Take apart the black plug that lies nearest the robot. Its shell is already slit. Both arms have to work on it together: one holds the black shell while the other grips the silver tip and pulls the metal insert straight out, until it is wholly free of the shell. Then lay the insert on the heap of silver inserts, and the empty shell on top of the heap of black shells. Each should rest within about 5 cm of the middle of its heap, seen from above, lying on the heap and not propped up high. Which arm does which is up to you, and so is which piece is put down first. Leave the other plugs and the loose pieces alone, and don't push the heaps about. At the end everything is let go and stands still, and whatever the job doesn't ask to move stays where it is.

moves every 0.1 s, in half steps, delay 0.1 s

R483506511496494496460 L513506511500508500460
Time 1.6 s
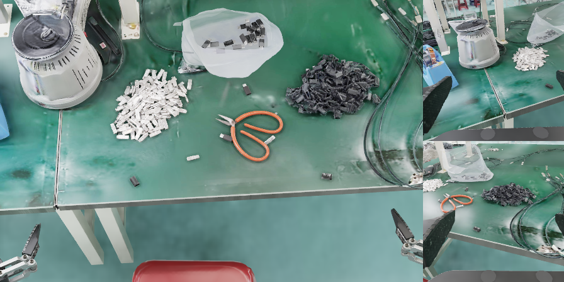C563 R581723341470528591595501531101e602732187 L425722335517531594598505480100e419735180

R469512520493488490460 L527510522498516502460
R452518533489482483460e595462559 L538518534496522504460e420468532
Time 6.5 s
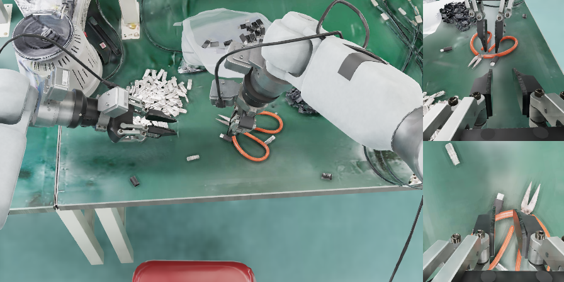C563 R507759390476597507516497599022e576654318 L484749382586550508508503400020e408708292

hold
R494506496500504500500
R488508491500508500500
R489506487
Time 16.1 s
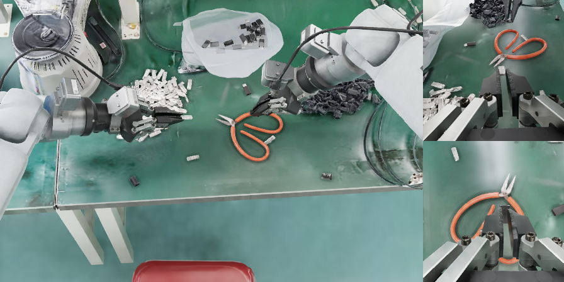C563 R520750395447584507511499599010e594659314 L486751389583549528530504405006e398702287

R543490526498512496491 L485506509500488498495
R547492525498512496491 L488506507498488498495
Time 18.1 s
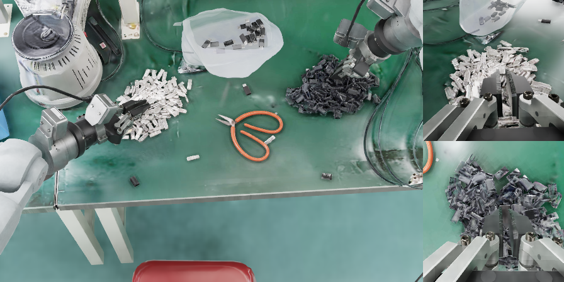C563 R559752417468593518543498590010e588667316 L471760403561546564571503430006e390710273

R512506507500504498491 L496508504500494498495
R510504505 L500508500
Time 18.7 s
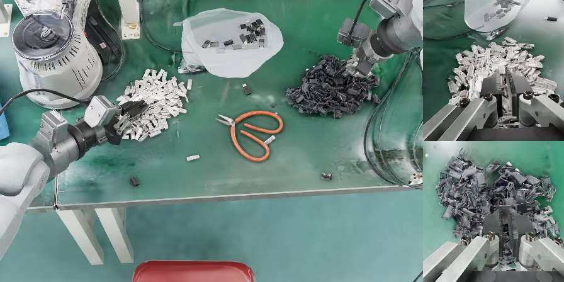C563 R561753418469593519545497589010e588669317 L470762404559546566573503432006e390710272

hold
hold
hold
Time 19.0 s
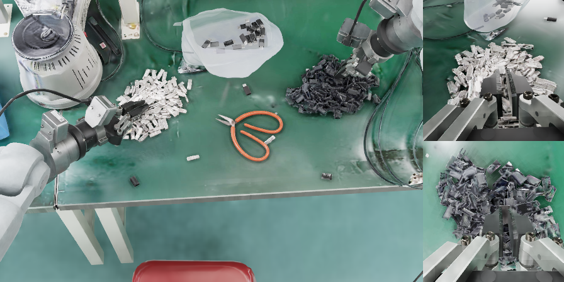C563 R561753418469593519545497589010e588669317 L470762404560545566573503432006e390711272

hold
R500498500500500500519 L500500500500500500523
R500498500500500500519 L500500500500500500523
R500500500500500500516 L500500500500500500518
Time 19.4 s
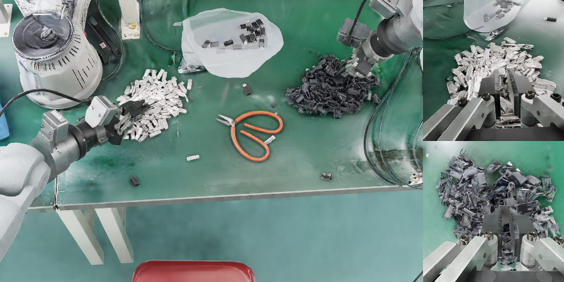C563 R561753418469593519545497589012e588669317 L470762404560545566573503432009e390711272

R500500500500500500505 L500500500500500500506
R508474496 L485486485
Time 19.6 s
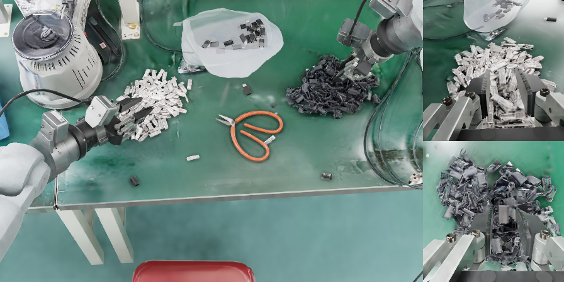C563 R561753418469593519545497589027e588668317 L470762404560545566573503432027e390711272

R514448493 L471472472
R527412489 L451452453
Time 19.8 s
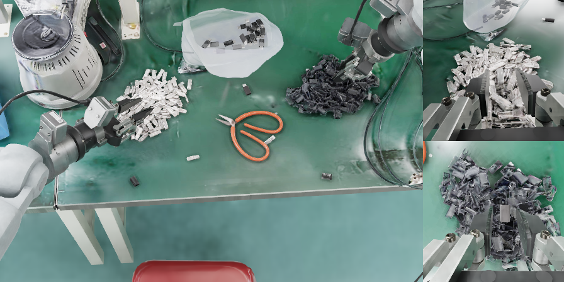C563 R562751417469593518545497589028e589666316 L469760402560545566573503432028e389710270

R531394486 L445440441
R519428491 L464460460
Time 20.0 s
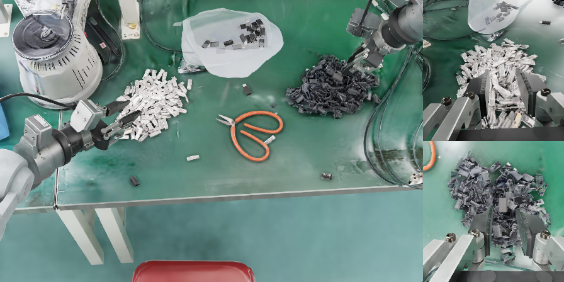C563 R564742416469593518545498589028e592661315 L463755398559545566574502432028e384707265

R506474498 L491484485
R498506496 L506500494
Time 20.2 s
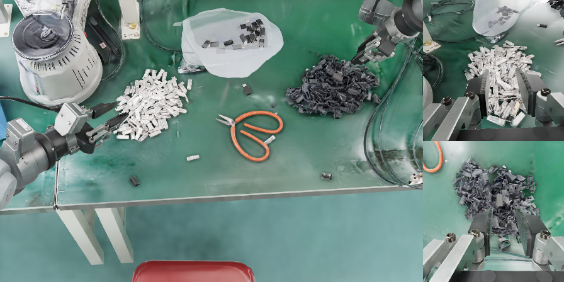C563 R566735416469593519545497589028e593657313 L460752395559545567574503432028e381704261

R500504498 L502502496
hold
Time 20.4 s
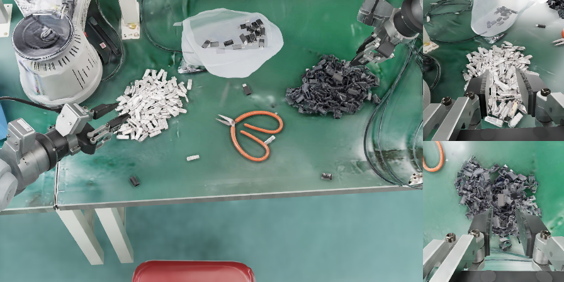C563 R566735416469593519545497589028e593657313 L460751394559545567573503432028e381704261

hold
hold
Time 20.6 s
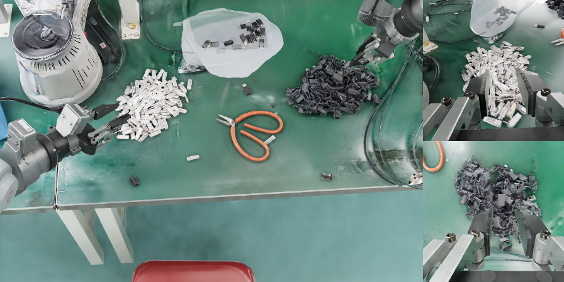C563 R566735415469593519545497589028e593657313 L461751394560545566573503432028e381704261

hold
hold
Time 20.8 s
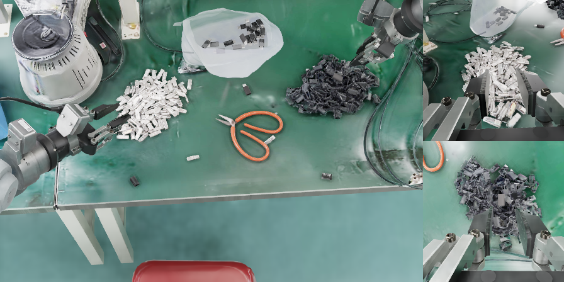C563 R566735415469593519545497589028e593657313 L461751394560545566573503432028e381704261

hold
hold
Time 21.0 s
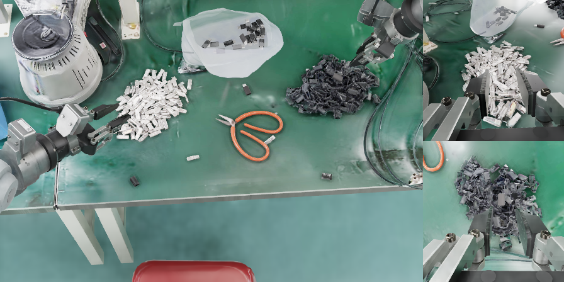C563 R566735415469593519545497589028e593657313 L461751394560545566573503432028e381704261

hold
hold
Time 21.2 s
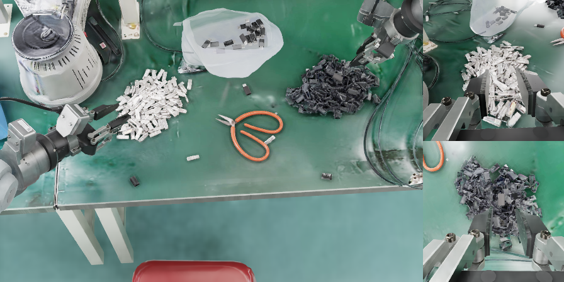C563 R566735415469593519545497589028e593657313 L461752394560545566573503432028e381704261

hold
hold
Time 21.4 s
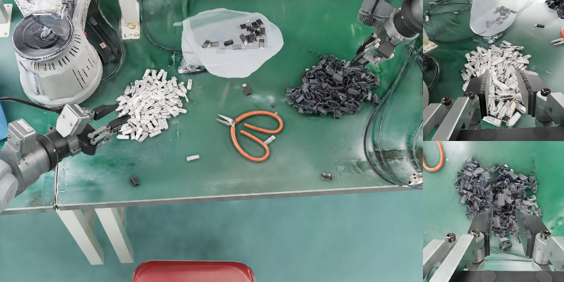C563 R566735415469593519545497589028e593657313 L461752394560545566573503432028e381704261

hold
hold
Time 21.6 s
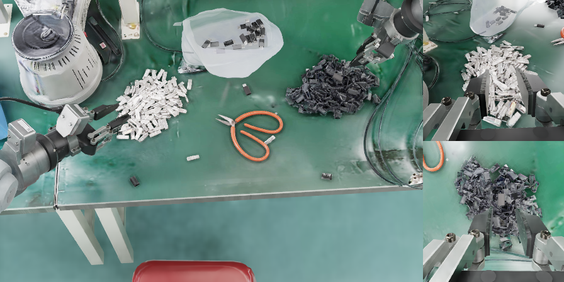C563 R566735415469593519545497589028e593657313 L461752394560545566573503432028e381704261

done
